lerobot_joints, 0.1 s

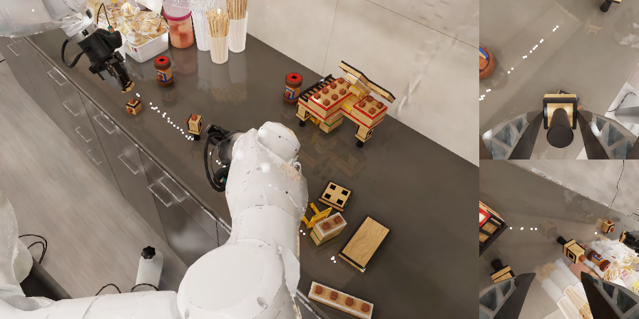R joints 25 -49 -39 -93 -35 -33 -5, 486 -8 145, 19 72 -67, -38 68 63, 44. L joints -19 -20 33 -67 -52 28 -68, 469 400 83, 21 -44 -87, -74 -65 14, 30. Camera 133 -458 807, 42 46 -78, 74 -67 0
{"right_j1.pos": 25.2, "right_j2.pos": -49.3, "right_j3.pos": -38.5, "right_j4.pos": -92.9, "right_j5.pos": -35.2, "right_j6.pos": -33.2, "right_j7.pos": -5.5, "right_grip.pos": 58, "left_j1.pos": -19.5, "left_j2.pos": -20.1, "left_j3.pos": 33.4, "left_j4.pos": -67.2, "left_j5.pos": -51.8, "left_j6.pos": 28.4, "left_j7.pos": -67.8, "left_grip.pos": 40}

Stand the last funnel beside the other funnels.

{"right_j1.pos": 22.3, "right_j2.pos": -49.4, "right_j3.pos": -37.7, "right_j4.pos": -90.0, "right_j5.pos": -34.0, "right_j6.pos": -33.7, "right_j7.pos": -9.9, "right_grip.pos": 58, "left_j1.pos": -17.8, "left_j2.pos": -19.8, "left_j3.pos": 31.9, "left_j4.pos": -68.0, "left_j5.pos": -55.8, "left_j6.pos": 24.9, "left_j7.pos": -67.1, "left_grip.pos": 0}
